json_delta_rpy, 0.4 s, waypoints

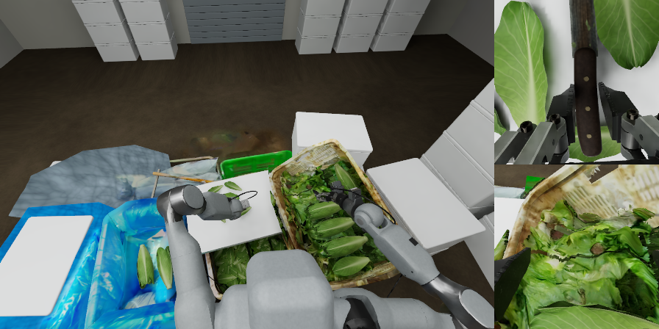R 541 -316 670, 79 23 -57, 29 -96 1, 100. L 568 158 427, 43 13 -89, -85 -27 -45, 21. Camera -46 71 1622, 62 -2 -78, -5 -100 -1

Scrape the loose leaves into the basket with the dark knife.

{"left": {"position": {"x": -74.7, "y": -21.8, "z": -11.0}, "rotation": {"roll": -3.8, "pitch": 3.4, "yaw": -3.7}, "grip": 0.00}}
